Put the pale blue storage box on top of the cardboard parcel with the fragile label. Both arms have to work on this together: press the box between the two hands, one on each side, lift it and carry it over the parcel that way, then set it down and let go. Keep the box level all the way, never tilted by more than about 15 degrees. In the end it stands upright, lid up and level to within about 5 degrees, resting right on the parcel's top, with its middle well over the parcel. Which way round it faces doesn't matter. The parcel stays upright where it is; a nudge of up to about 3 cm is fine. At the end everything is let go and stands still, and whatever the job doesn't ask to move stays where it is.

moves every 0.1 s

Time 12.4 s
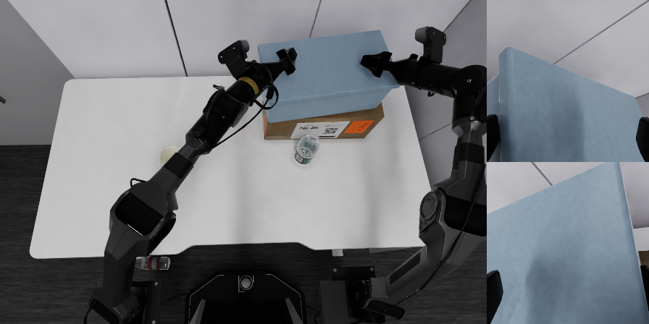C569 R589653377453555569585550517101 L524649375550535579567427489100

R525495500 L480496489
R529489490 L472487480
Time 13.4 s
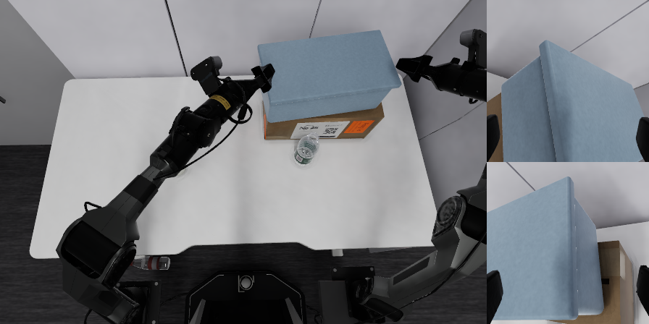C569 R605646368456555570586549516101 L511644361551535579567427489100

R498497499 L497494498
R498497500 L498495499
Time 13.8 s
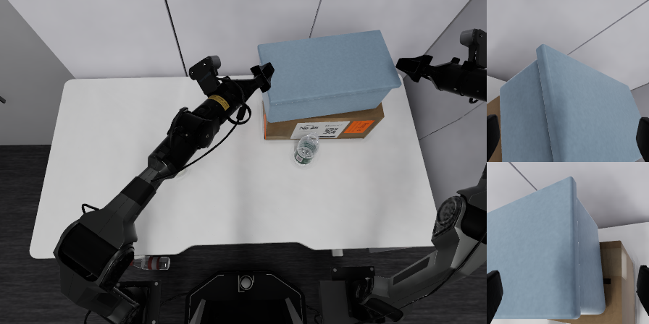C569 R604645368455555570586549516101 L510643361551534579567427488100

hold
hold
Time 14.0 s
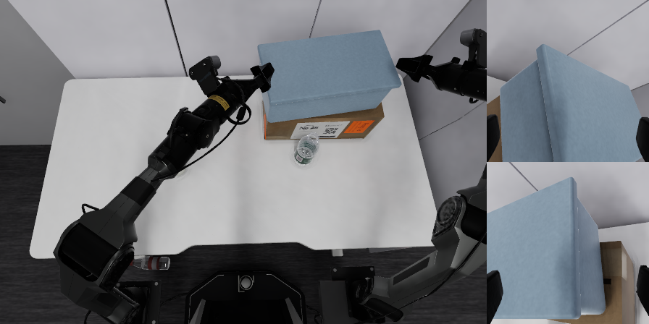C569 R604645368455555570586549516101 L510643361551534579567427488100

hold
hold
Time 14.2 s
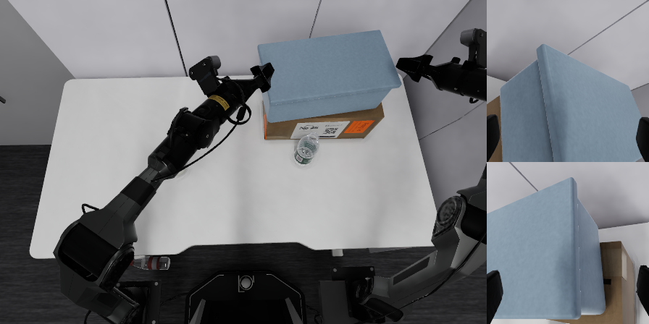C569 R604645368455555570586549516101 L510643361551534579567427488100

hold
hold
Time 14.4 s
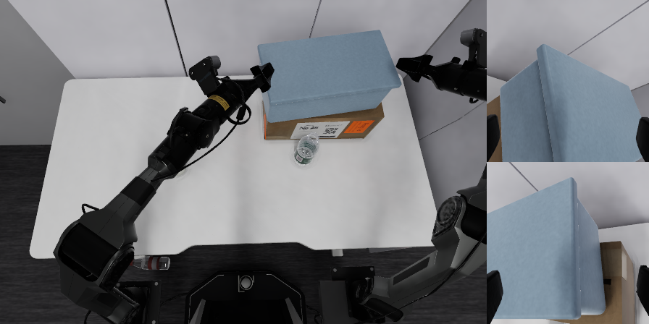C569 R604645368455555570586549516101 L510643361551534579567427488100

hold
hold
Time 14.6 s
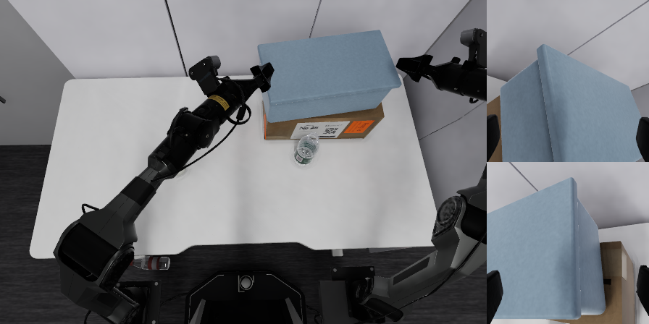C569 R604645368455555570586549516101 L510643361551534579567427488100

hold
hold
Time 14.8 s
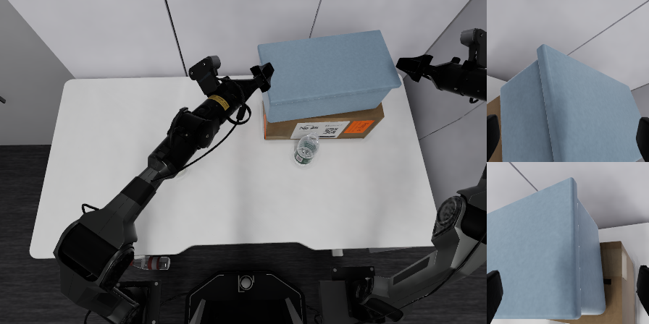C569 R604645368455555570586549516101 L510643361551534579567427488100

hold
hold
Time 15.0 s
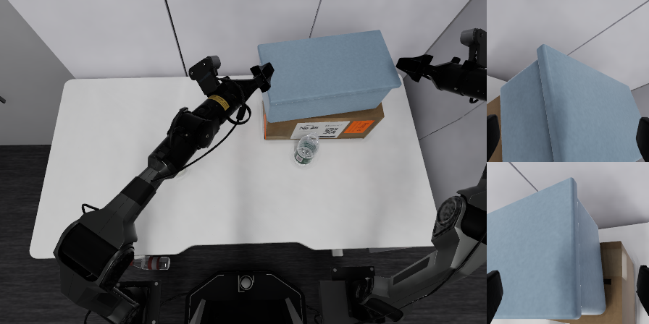C569 R604645368455555570586549516101 L510643361551534579567427488100

done
